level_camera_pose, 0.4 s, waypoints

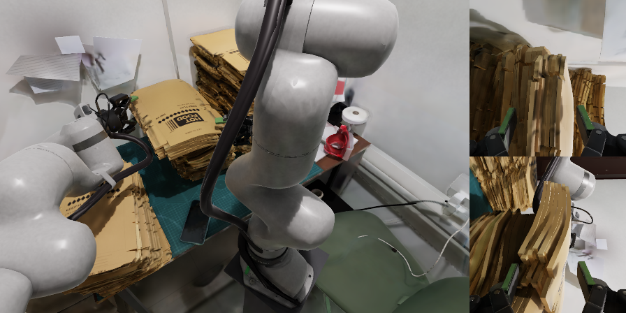R -53 549 648, -99 12 -7, -11 -99 -3, 76. L -361 556 789, 44 16 89, 5 -99 16, 77. Camera 795, 0 72 69, 100 0 0
R487637412401512493489401497076 L410639447544516589505401516077

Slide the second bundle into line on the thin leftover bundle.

R487636412401509493491400499080 L409636447543521588509402519080
